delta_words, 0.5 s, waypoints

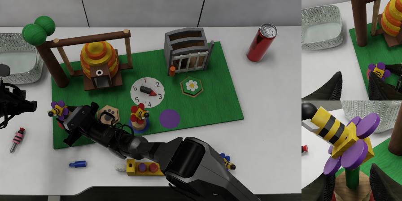R -261 836 329, -83 27 49, 51 0 86, 40. L -315 616 294, -2 79 61, 99 12 -11, 29. Camera 889, 0 91 41, 100 0 0

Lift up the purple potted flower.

R right 1 away 2 tipaway 0 close 40 L right 0 open 1
